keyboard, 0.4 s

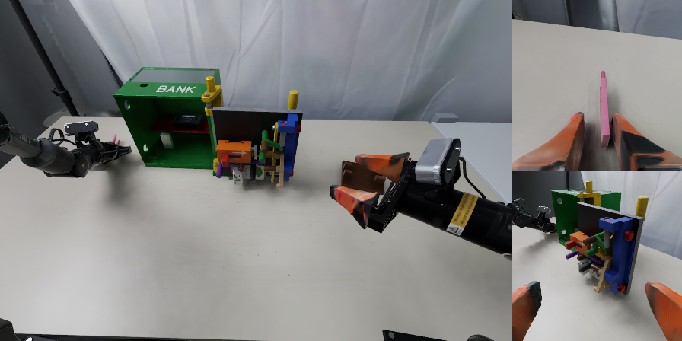R 165 278 273, -71 20 68, 70 2 72, 99. L -461 463 575, -16 48 86, 98 -1 18, 23. Camera 481, 0 70 72, 100 0 0

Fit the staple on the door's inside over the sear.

L> d1 f1 x1
